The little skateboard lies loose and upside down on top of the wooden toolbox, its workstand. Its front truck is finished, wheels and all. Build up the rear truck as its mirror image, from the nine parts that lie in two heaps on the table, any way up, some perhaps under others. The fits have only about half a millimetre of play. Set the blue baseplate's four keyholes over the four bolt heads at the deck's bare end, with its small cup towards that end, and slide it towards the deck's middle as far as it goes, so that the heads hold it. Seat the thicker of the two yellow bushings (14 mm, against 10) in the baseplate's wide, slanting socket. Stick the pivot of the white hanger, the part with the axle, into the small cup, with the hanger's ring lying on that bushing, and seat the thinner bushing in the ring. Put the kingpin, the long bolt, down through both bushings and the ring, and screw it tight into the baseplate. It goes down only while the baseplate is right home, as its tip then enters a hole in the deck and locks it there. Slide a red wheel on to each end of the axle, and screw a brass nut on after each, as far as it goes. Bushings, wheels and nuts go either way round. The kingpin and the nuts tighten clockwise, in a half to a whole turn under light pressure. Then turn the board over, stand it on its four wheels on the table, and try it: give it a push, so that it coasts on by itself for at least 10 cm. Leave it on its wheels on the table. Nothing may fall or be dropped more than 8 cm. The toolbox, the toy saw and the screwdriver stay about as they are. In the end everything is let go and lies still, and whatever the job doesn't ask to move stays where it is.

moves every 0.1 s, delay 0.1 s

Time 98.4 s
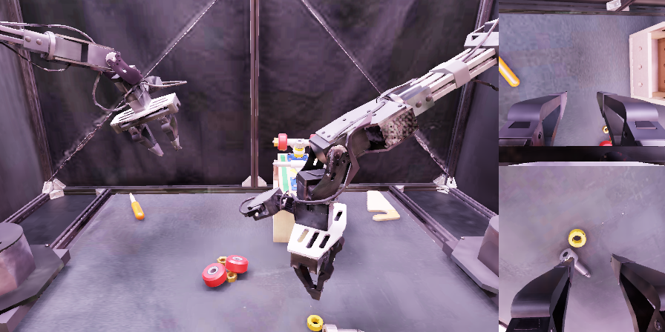C520 R526588350500600501548499588036 L455554428536587533407534513036

R499515492
R500507497
R500503499
hold
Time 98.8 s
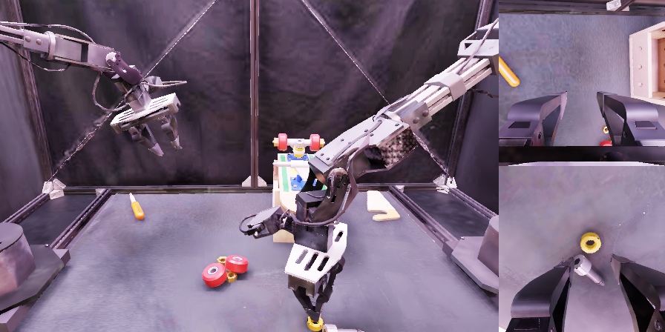C520 R525593347500600500550500586036 L455554428536587533407534513036

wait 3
R500502502
R500504502499501500500
R500510502
R499515503499500499500
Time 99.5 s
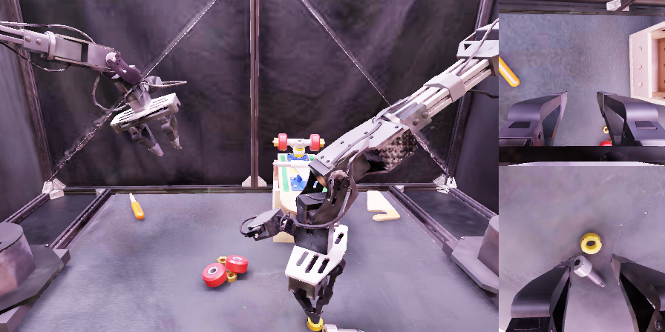C520 R526595347500600499551501586036 L455554428536587533407534513036

R499516504
R500514504
R500509504
R500506505
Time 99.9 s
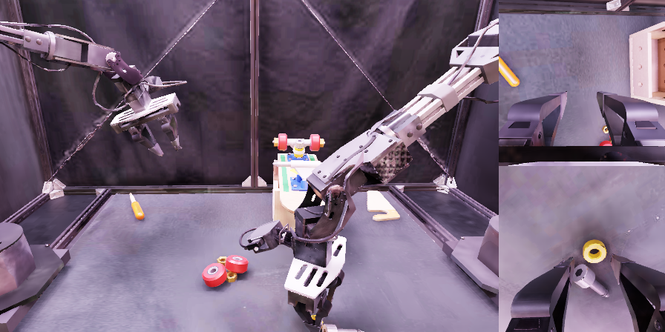C520 R526599346501600499550501587036 L455554428536587533407534513036

R499502505
R499501505
R500501505
R499500504
R499500504
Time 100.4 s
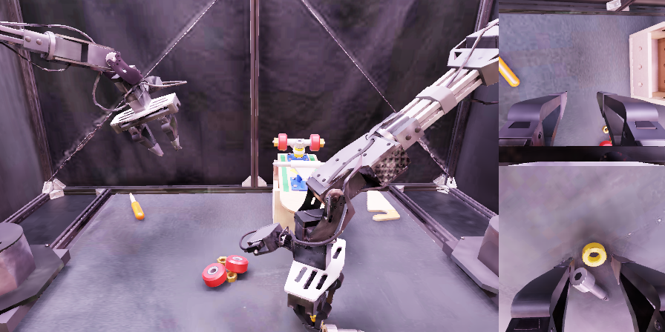C520 R526600347501600499550501587036 L455554428536587533407534513036

R500500502
R500500501500500500464
R500500500500500500464
R500500500500500500478
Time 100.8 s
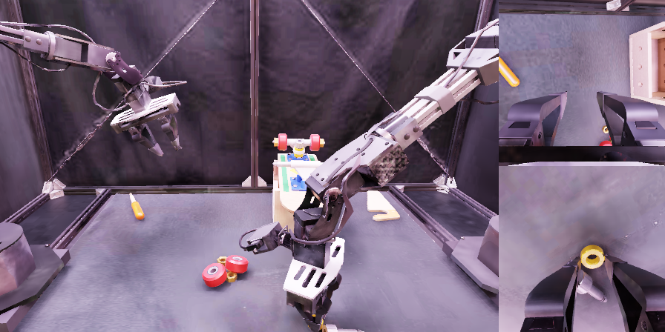C520 R525600347501600499550501586022 L455554428536587533407534513036

R500500501500500500478
R500500500499500500478
R499498500
R499497500
R498490499
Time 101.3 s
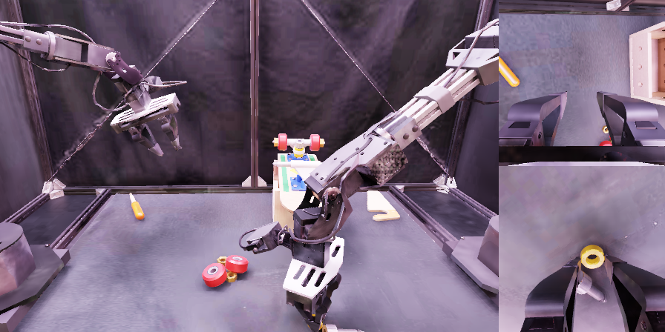C520 R526600347501600498550501586022 L455554428536587533407534513036

R498483499
R497473498
R495465497500500503490
R494468498500500503490
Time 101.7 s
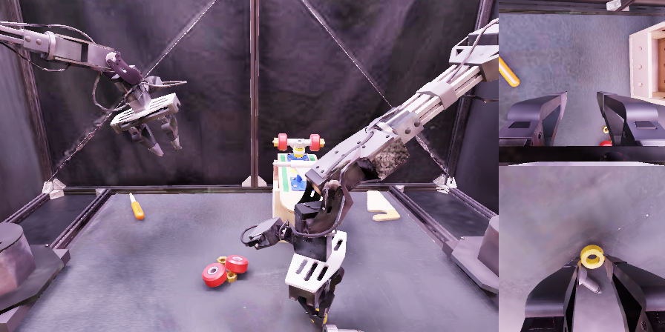C520 R527597348503600499550500586022 L455554428536587533407534513036

R494474497500500503490
R494482497
R494487498500500503490
R494490498499500503490
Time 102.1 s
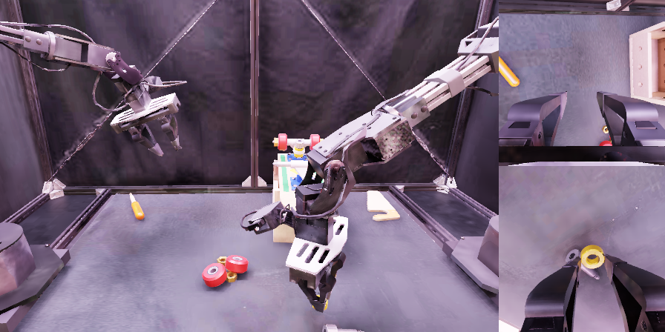C520 R527591348503600499551500586022 L455554428536587533407534513036

R494490497499500503490
R495491497
R495492498
R496494498
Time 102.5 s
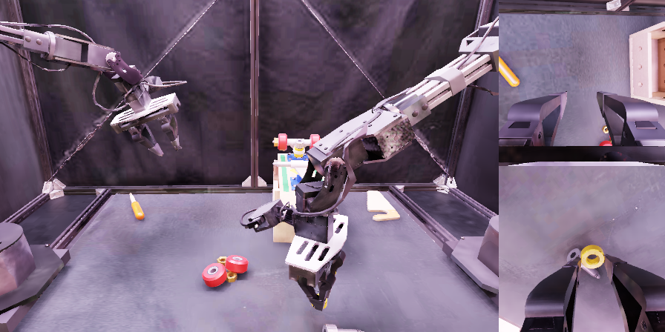C520 R526590348502600498551500586022 L455554428536587533407534513036

R497496498
R498498499
R499498499
hold
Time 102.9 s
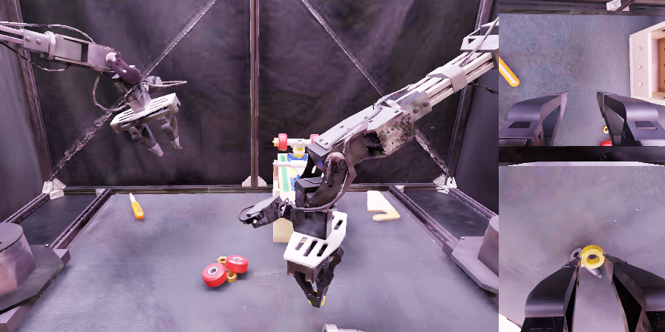C520 R525589348501600498551501586022 L455554428536587533407534513036

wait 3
R498494504500504500490
R497488507499508499490
R495473521498518498490
R493461534497525497490
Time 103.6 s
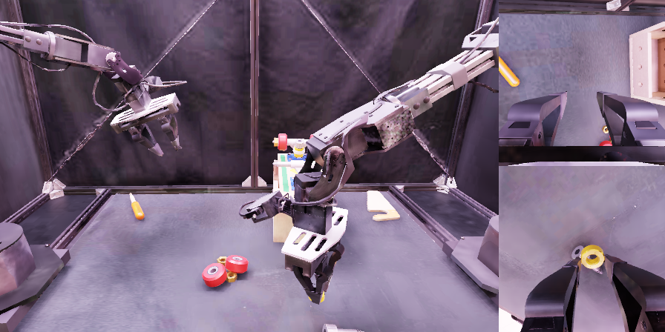C520 R525586348501600497556502583022 L455554428536587533407534513036

R494452550496531497490
R497449558496533496490
R502449563496533496490
R507451565495533496490
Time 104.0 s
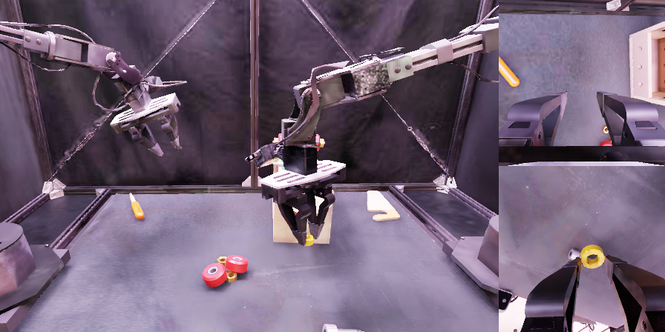C520 R522570364503600492582502557022 L455554428536587533407534513036

R512456567495533497490
R515460569494534497490
R516470569494534496490
R516477570493535496490
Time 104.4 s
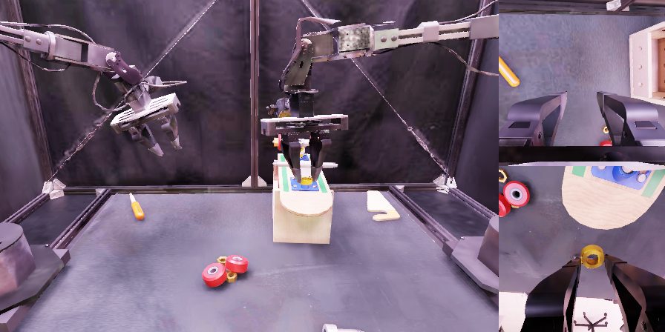C520 R525554388502599485598501519022 L455554428536587533407534513036

R513490562493533496490
R510503557493531496490
R505514541494523497490
R502520528495517497490
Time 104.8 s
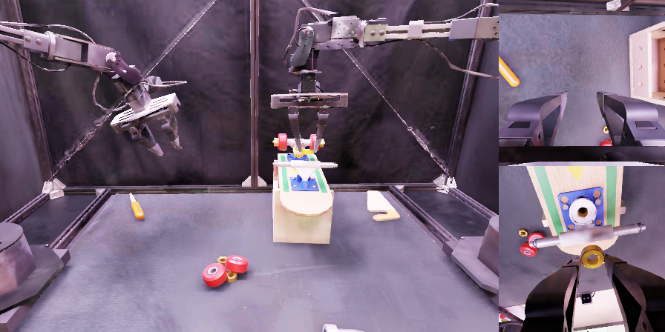C520 R529549408498598478599498483022 L455554428536587533407534513036

R499519515497509498490
R499516508499504499490
R500512504
R501510502
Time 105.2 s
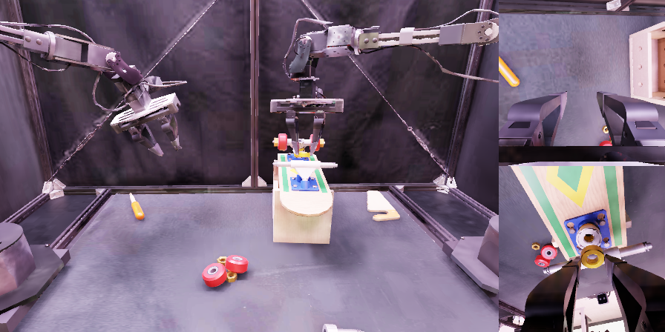C520 R528553414496597476595497470022 L455554428536587533407534513036

R502509501498500498490
R502509500498500497490
R503509501498501497490
R502509501
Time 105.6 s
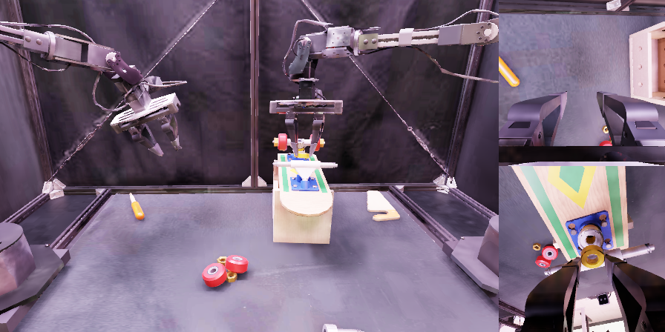C520 R528553415496597476595497469022 L455554428536587533407534513036

R502506501
R503504501
R502502501
R501502500
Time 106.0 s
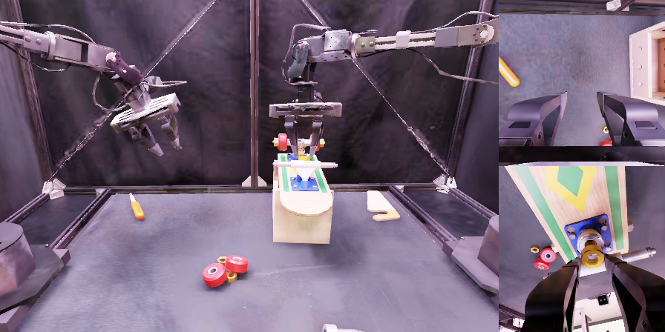C520 R528555415497597475595495469022 L455554428536587533407534513036

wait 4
R499501500
R500501500
R500503499
R499505499
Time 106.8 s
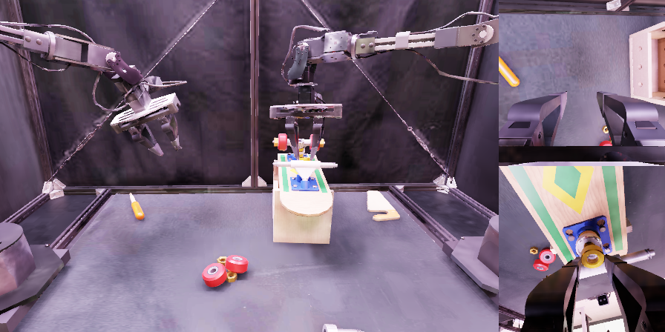C520 R529556415498597474595494469022 L455554428536587533407534513036

R499504499
R499504500
R499503500
R499503500
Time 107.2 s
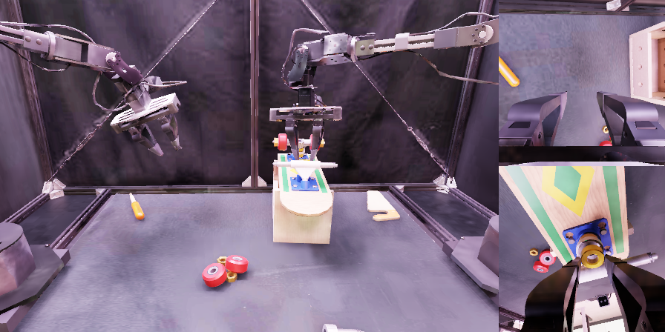C520 R529557415498597474595494468022 L455554428536587533407534513036

R499503500
R499503499500499500490
R499503500
R499502499
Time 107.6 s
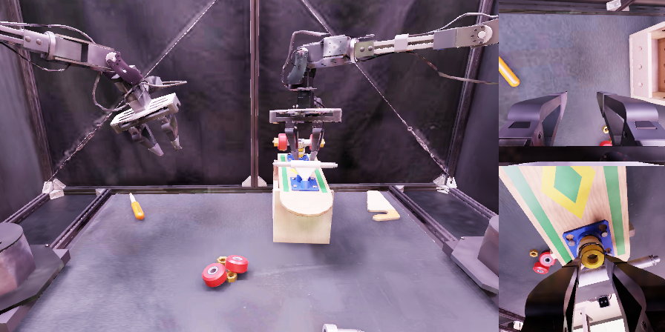C520 R529558415498597474595494468022 L455554428536587533407534513036

hold
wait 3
R500500500500499500514
R500500500500500500508
R501500500500501500506
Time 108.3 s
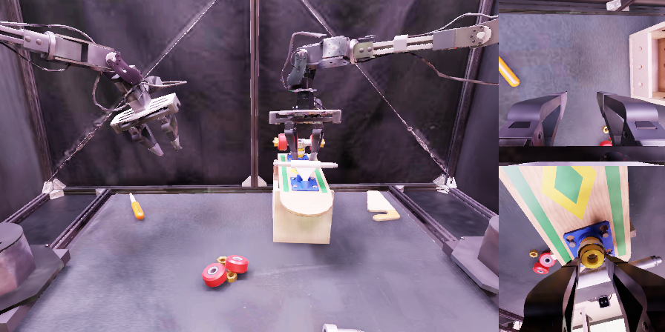C520 R528558415498596474595494468027 L455554428536587533407534513036

R501499501
R500496502
R500492503
R500483506
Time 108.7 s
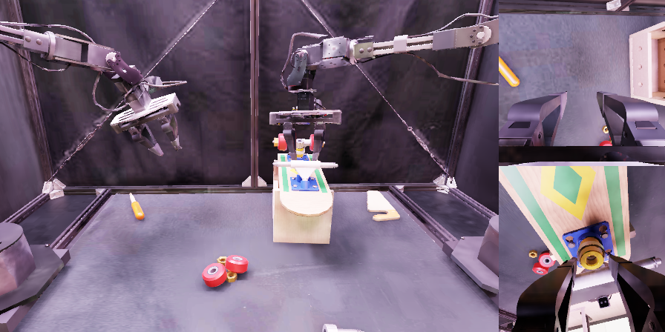C520 R529559415498596474595493468030 L455554428536587533407534513036

R500475508
R498472501501492501500
R497473493500483501500
R495487472499468500500
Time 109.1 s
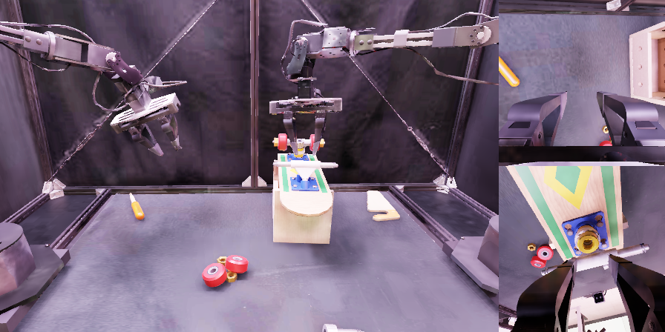C520 R529552415500596473596493474030 L455554428536587533407534513036

R493498452498457500500
R492513436497452499500
R495524430497452498500
R498534430496454498506
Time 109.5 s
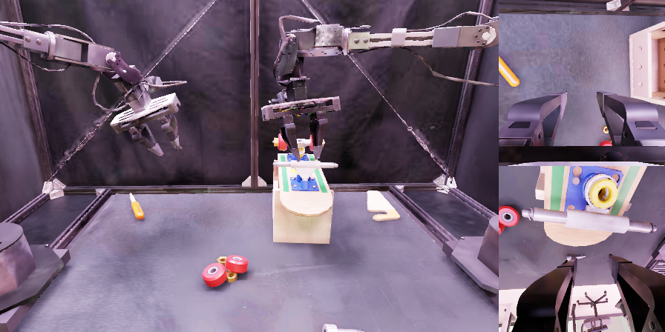C520 R528552398514596474596493525030 L455554428536587533407534513036

R499539431496455498506
R499542433495456497500
R499543433495456497500
R498543435495456497500
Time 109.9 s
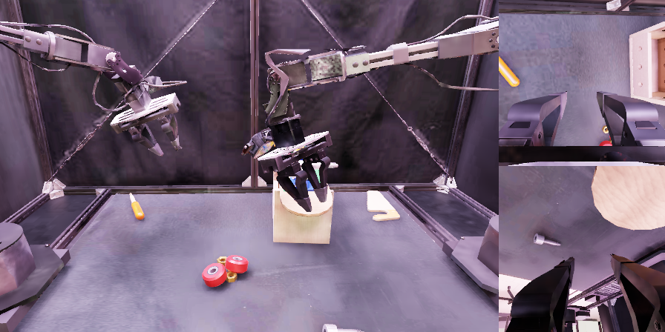C520 R528564376528594480572493569036 L455554428536587533407534513036

R497544437494457497500
R495542443494459496500
R493540449494461496500
R491532459495469498500
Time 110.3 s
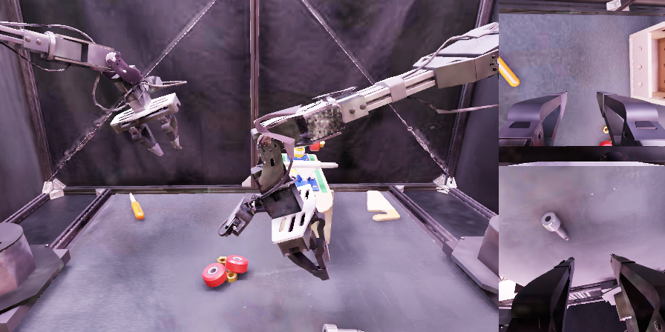C520 R529582352542591494519498598036 L455554428536587533407534513036

R491527467496476499500
R492517480498487500500
R494510489499494501500
R495503495
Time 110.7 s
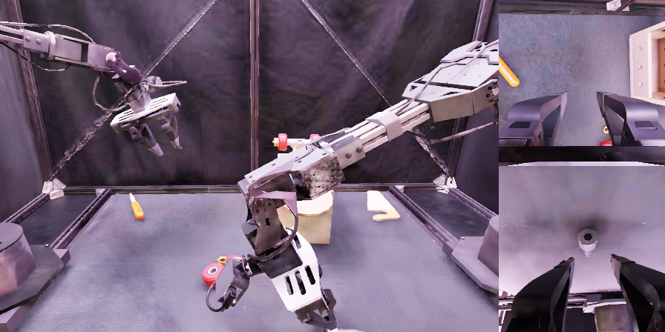C520 R529592341546589502492501600036 L455554428536587533407534513036

R495499497
R495497498
R496496498
R497496498
R496496498
R497497498
